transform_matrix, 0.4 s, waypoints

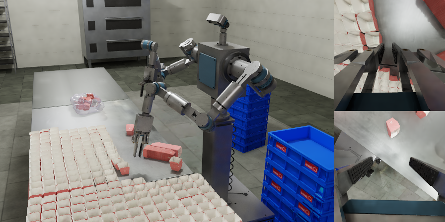R 328 -406 204, 19 5 -98, 60 -80 7, 92. L 555 160 100, 22 0 -97, -97 0 -22, 20. Camera 947 1675 906, -32 -88 -34, -94 34 0
right matrix: 0.781 0.596 0.186 0.328 0.598 -0.800 0.049 -0.406 0.178 0.073 -0.981 0.204; gripper: 0.092
left matrix: 0.001 -0.975 0.223 0.555 -1.000 -0.001 0.001 0.160 0.000 -0.223 -0.975 0.100; gripper: 0.020

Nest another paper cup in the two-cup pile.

right matrix: 0.781 0.596 0.187 0.328 0.598 -0.800 0.049 -0.406 0.178 0.073 -0.981 0.205
left matrix: 0.034 -0.941 0.336 0.588 -0.999 -0.030 0.016 0.147 -0.005 -0.337 -0.942 0.073; gripper: 0.024
